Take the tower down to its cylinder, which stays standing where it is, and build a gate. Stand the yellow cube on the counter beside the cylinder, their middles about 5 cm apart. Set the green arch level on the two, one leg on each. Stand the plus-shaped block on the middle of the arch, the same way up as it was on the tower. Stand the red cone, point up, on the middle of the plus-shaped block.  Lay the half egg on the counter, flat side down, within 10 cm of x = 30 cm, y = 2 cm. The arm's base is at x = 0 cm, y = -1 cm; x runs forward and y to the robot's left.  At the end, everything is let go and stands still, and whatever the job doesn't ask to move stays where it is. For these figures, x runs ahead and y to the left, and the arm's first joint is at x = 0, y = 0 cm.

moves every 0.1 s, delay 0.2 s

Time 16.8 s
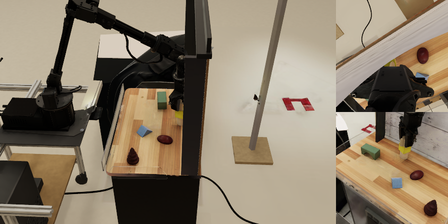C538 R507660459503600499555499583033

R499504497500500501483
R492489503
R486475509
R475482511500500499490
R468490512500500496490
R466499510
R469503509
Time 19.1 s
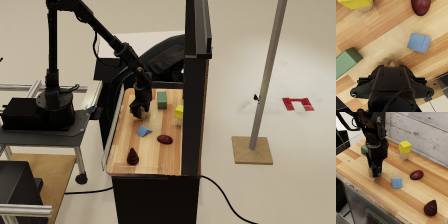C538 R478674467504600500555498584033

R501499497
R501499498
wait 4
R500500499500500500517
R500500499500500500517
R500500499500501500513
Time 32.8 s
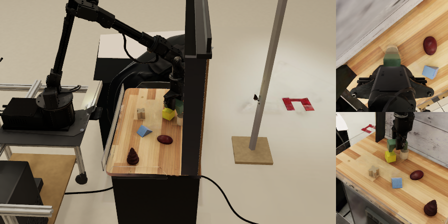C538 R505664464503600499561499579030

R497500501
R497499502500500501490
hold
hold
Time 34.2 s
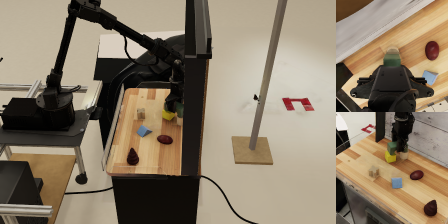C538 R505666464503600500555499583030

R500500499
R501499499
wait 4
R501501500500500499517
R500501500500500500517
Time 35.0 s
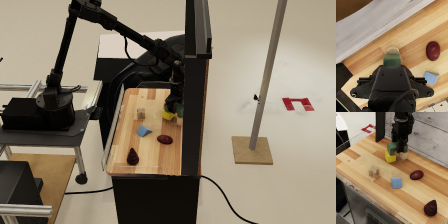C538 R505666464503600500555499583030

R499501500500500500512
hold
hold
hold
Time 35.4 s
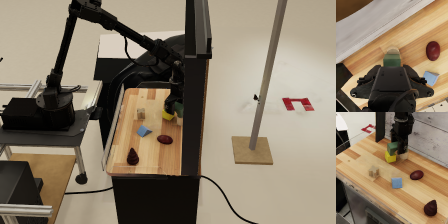C538 R505666464503600500555499583045

hold
R501486500500500500511
R503471501501500499511
R490469504501500499506
R479471505500501499500
R474477505
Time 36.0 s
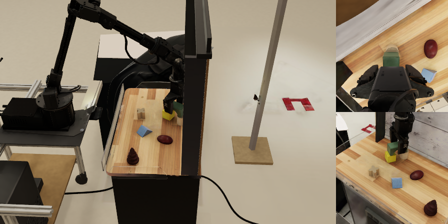C538 R504663464502600500555499583056

R469490507
R465499507501500498500
R468501506501500496500
R471507505501500497500
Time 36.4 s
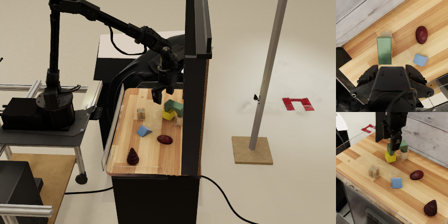C538 R494657465501600500556500583056

R474513505
R475515505
R484509504
R491509503
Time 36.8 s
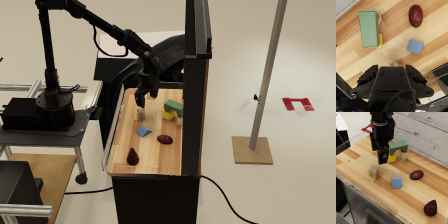C538 R482662467502600500556499583056

R495511502500501499500
R494512501500501501500
R495510501
R495510501
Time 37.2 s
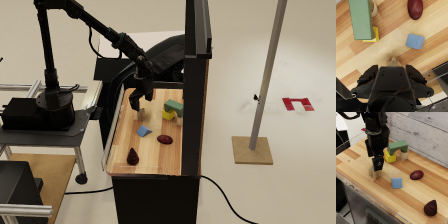C538 R479665467504600500557498582056

R495509501500500502500
R496507501
R499502499
R502498498500499499500
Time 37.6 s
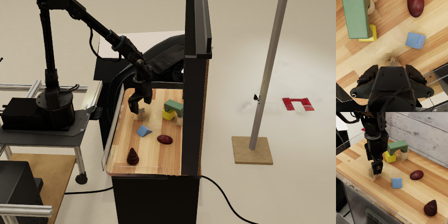C538 R478668467503600500557499582056

R502498498
R501498499
hold
hold
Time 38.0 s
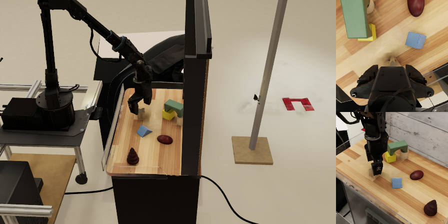C538 R478668467502600499557499582056

R499508499500499500500
R498516498500498501500
R496518498
R495516498
R497511499
R498509500
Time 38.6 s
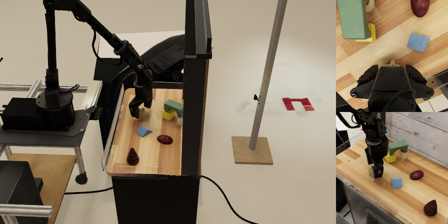C538 R478672467503600499554499584056

R497506499500501501460
R497504499500501501460
R498502500500501500472
R498502500500501500482
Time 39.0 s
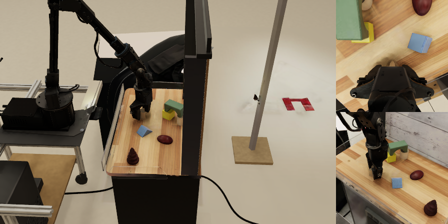C538 R478674467502600499554499584038

R498502499500501500482
R499502500501501500482
R503486498500500499490
R507471496500501497490
R513458496
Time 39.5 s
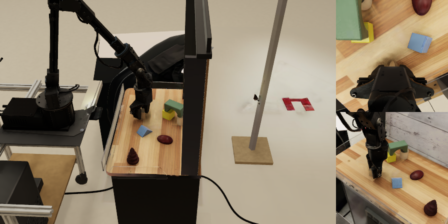C538 R478674467502600499555499584033

R520449497500501496490
R529460496500501498490
R534473495500500499490
R530485494500501501490
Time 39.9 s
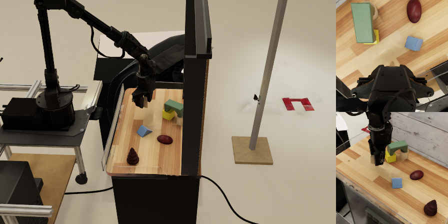C538 R482661466502600500556499583033

R529496494
R529502494
R527503495
R520503495
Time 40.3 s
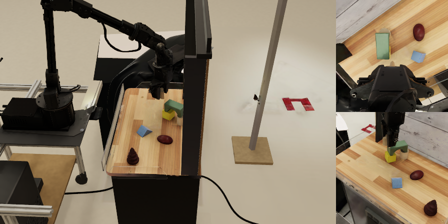C538 R495654465504600500556498583033

R515506497500500500490
R511508498
R510508498500500499490
R509506498
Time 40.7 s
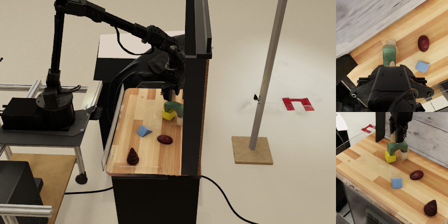C538 R502655464503600500556498583033

R508505498
R508504499500501498490
R503502501
R500499503500501500490
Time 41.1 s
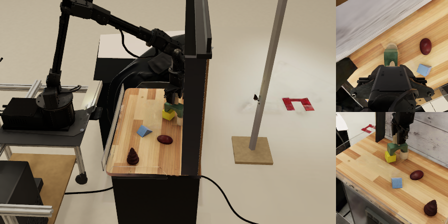C538 R504658464502600500556499583033

R498498504
R498499503
hold
hold
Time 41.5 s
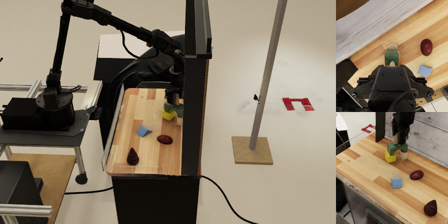C538 R505658464502600500556499583033

hold
R501498501
hold
hold
hold
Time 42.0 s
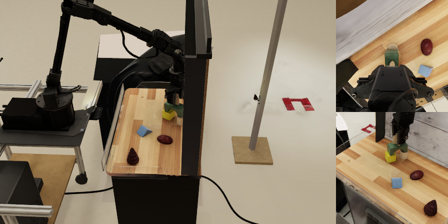C538 R505658464503600500557499582033

R499503501
R498506501501499501490
R498507501
R499508500
R498508500
R497508500
R499508499
R500504499
R500500499
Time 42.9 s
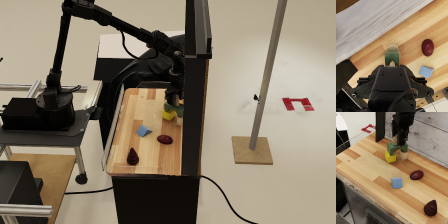C538 R505659464503600500557498582033

R501498499500500500490
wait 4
R499500500500500500517
R499501500500500500517
R500500500500500500513
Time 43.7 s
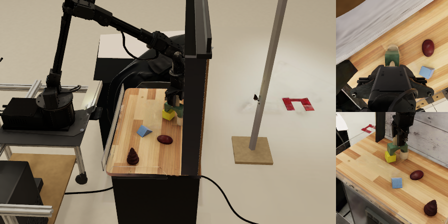C538 R505660464503600500557498582034

hold
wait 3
R500487500500500499508
R502473501500500499508
R496474494500507501500
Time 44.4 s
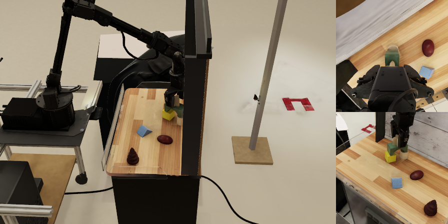C538 R505660464503600500557499582052

R493476487500515500500
R486485477500517499500
R484489468500518497500
R487494475500513497500
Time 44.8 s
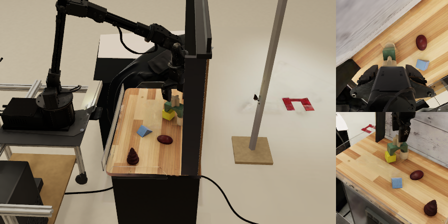C538 R503652462502600500565499576056

R487496475500509498500
R483499471500508498500
R481500468500509499500
R480501467500510499500
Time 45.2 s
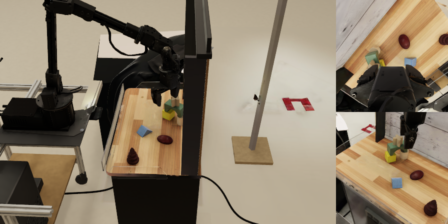C538 R497650452502600500576499565056

R480503466500511498500
R481503468499511499500
R480504468499512499500
R480506467500512499500
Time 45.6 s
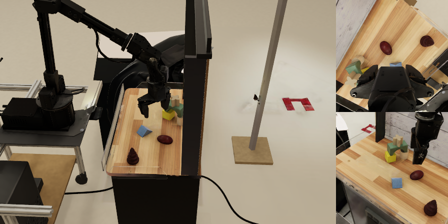C538 R489652440502600499584499555056

R479506469500512499500
R481509471500513500500
R483512475501512500500
R485513479501510501500
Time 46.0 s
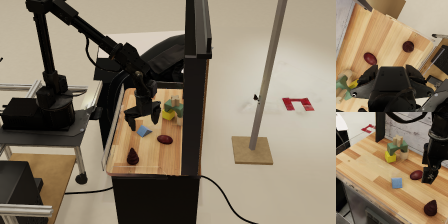C538 R483654429502600499591499542056

R486513483501509502500
R491509490501506501500
R493510493500507501500
R495510494500509500500
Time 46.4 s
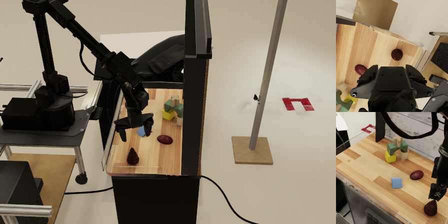C538 R478657421502600498595499531056

R494511494501509501500
R494510495501508501500
R495509495500509501500
R496507497500506501500
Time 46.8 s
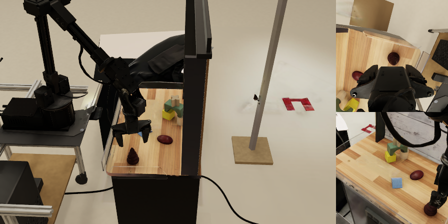C538 R477660419502600498597499523056

R499501499500500500500
R502497500499497499500
R502498500
hold
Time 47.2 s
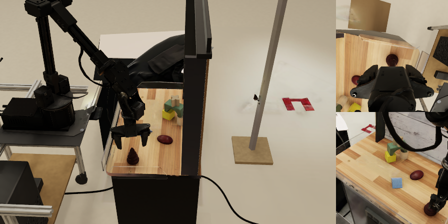C538 R476661418501600498599499517056

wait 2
R499511502501499500500
R498522503
R496525502
R496524502
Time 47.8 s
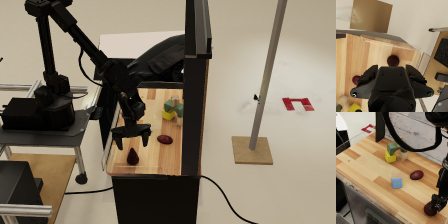C538 R477662418503600497598498519056

R497519502
R497517502
R497513502
R498511502
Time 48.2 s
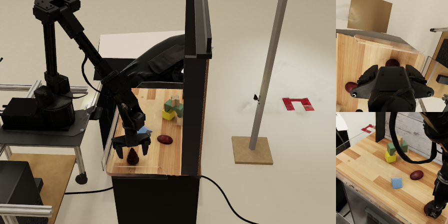C538 R476670418502600497598498519056

R498507502501500501460
R497504502501500501460
R498503501501500501473
R498503502501500501489
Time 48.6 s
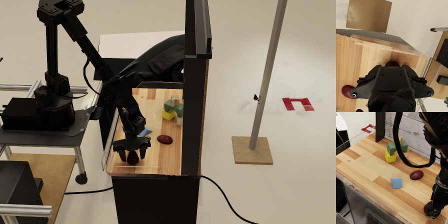C538 R476672418502600498598499519035

R498503502501500501489
R498503502501500501489
R504487503499497500490
R509472505498493499490
R516465519499493499490
R524462529498494497490
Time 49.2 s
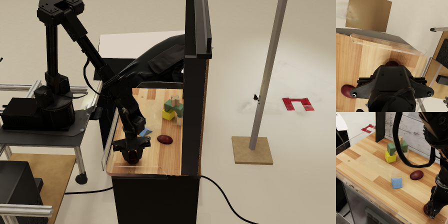C538 R476671419501600499598500521027

R524468534498494498490
R522474533499493498490
R521477531500493499490
R520481532500494500490
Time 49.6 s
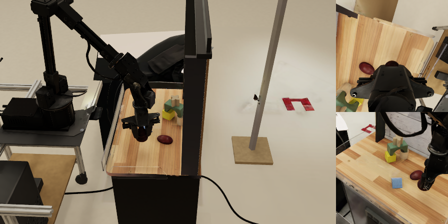C538 R483660430502600498596499528027

R521485533500494501490
R518489532500494502490
R518489531500494501490
R519489532500494501490
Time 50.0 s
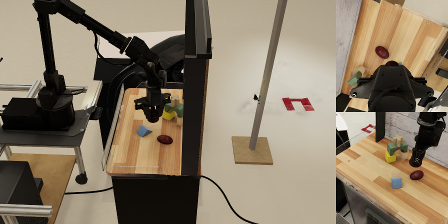C538 R491652441502600499594498534027

R519488533500494501490
R519492533500494501490
R517496531499494501490
R514499527499494501490
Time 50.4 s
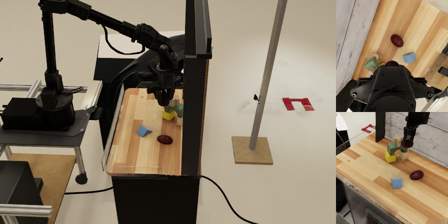C538 R498647453502600499591498541027

R511500522500495501490
R506500512
R505504508500497500490
R506507507500496500490
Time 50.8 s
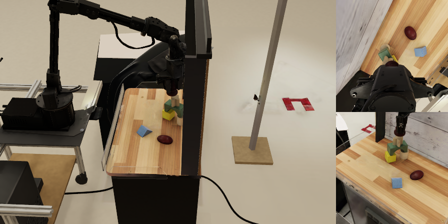C538 R503646462503600499588498547027

R507508508500495499490
R506507507500495499490
R506506506500496499490
R506505506500497499490
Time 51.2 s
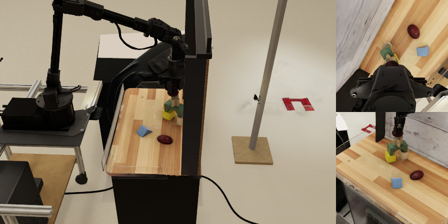C538 R504648464501600499586499550027

R502502502500500499490
R499500499501502500490
R499499498
hold
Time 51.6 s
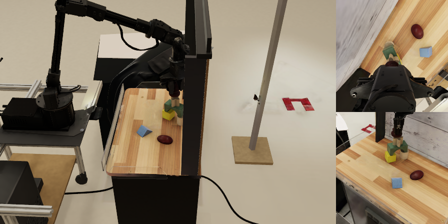C538 R505649465501600499585499553027

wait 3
R502501497
R504502495
R505503494499500499490
R505504493
R505505495
R502506496
R500506498
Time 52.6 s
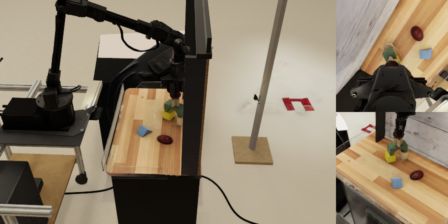C538 R505650463502600499585499552027

R497507498499500501490
R497508498
R497505501
R498501503
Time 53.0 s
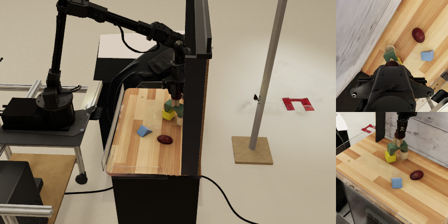C538 R506651463503600499585497552027

R498499504501500501490
R498499503
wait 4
R497499501
R495496501500500501490
R496498503500500500490
R497500506500500499490
R498501506
R498502502
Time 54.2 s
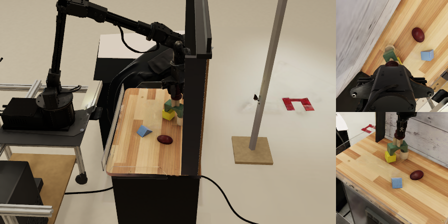C538 R506651463503600499586497551027

R498503497500499502490
R499502498
R498502498
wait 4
R499501499499500500517
R499501500500500500517
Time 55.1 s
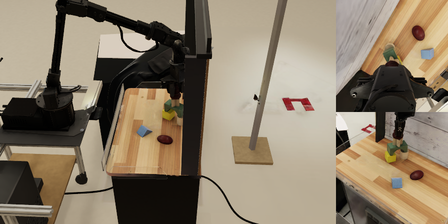C538 R505651464503600499586498552027

R499501500500500501512
R499501500
hold
hold
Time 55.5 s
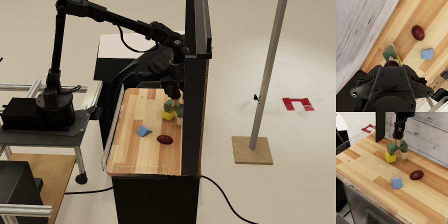C538 R505651464503600499586498552042

hold
R501487500500501499514
R502474500500501498514
R501464497500501499508
R504454495501502497500
R494464496501502498500
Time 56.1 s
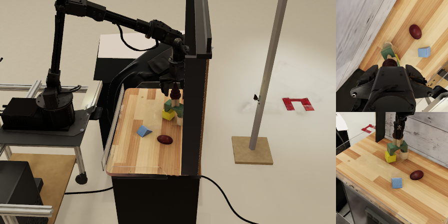C538 R504648464500600499586500552056

R487478495
R484486496500502500500
R484490498
R488492498500502501500
